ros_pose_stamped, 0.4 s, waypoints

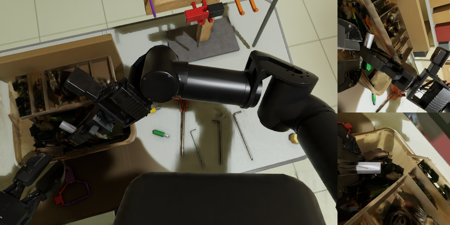R 328 251 65, -1 74 -68, 79 -41 -46, 21. L 245 295 148, 67 -53 -52, -62 -78 0, 18. Camera 156 24 780, 23 -5 -97, -23 -97 0
right_pose: {position: {x: 0.3275, y: 0.2509, z: 0.0653}, orientation: {x: -0.821, y: -0.405, z: -0.171, w: 0.363}}
right_gripper: {position: 0.0209}
left_pose: {position: {x: 0.2446, y: 0.2948, z: 0.1476}, orientation: {x: 0.822, y: -0.287, z: 0.464, w: 0.162}}
left_gripper: {position: 0.0176}

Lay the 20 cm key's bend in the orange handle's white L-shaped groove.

right_pose: {position: {x: 0.3252, y: 0.2514, z: 0.0532}, orientation: {x: -0.822, y: -0.405, z: -0.170, w: 0.364}}
right_gripper: {position: 0.0000}
left_pose: {position: {x: 0.2446, y: 0.2950, z: 0.1478}, orientation: {x: 0.822, y: -0.287, z: 0.464, w: 0.162}}
left_gripper: {position: 0.0180}
